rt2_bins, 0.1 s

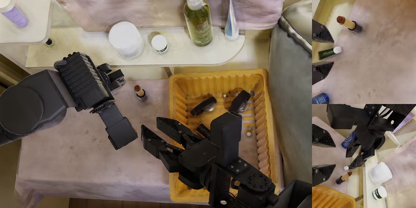R 323 -37 130, 55 76 -34, 55 -64 -54, 35. L 427 90 67, 29 18 -94, -54 84 0, 39. Camera 144 -202 866, 29 21 -93, 6 -98 -20

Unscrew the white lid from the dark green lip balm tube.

0 128 128 128 128 128 128 170 129 128 126 128 128 128 161
